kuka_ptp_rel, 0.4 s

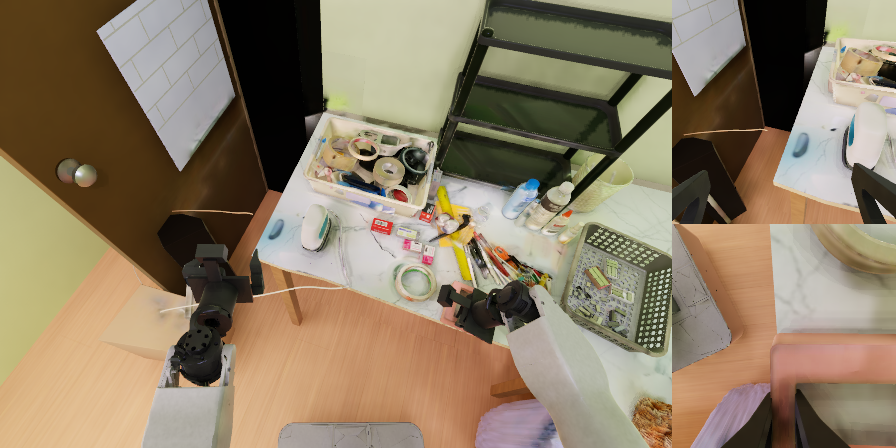R joints 15 -23 6 105 50 -34 75, 383 -245 35, 10 23 -97, 91 -42 0, 13. L joints -30 4 4 -127 3 26 0, 455 258 248, 94 2 -33, 1 -100 -3, 89. Torso joints -170. Base. Camera 162 60 835, 53 -1 -85, 0 -100 1

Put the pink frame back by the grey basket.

R: PTP_REL {A1 0.16, A2 -1.48, A3 -0.59, A4 3.91, A5 0.24, A6 -1.98, A7 4.13}
R: GRIP(0.0)
